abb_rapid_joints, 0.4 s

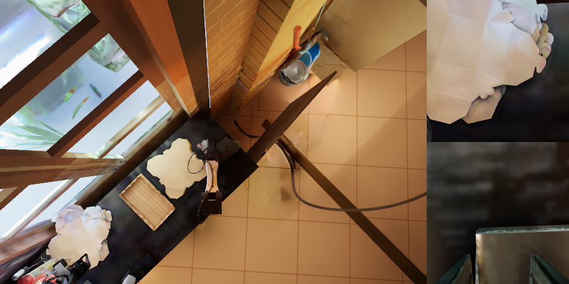R joints -43 94 56 -44 -1 -42, 227 -512 36, 13 -8 -99, -2 -100 8, 41. L joints 12 77 97 -84 7 12, 273 352 293, 44 -2 -90, -2 -100 2, 98. Camera 188 -496 1382, 6 -6 -100, -68 -73 0
T_ROB_R: MoveAbsJ [-42.5,93.8,56.0,-43.7,-1.3,-41.6], vmax, fine, tool0;
T_ROB_R: g_MoveTo 41.1;
T_ROB_L: MoveAbsJ [12.4,77.5,97.1,-84.4,6.5,11.9], vmax, fine, tool0;
T_ROB_L: g_MoveTo 98.1;

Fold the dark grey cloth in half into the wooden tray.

T_ROB_R: MoveAbsJ [-42.4,95.2,55.6,-43.4,-2.8,-40.5], vmax, fine, tool0;
T_ROB_R: g_MoveTo 41.4;
T_ROB_L: g_MoveTo 98.2;
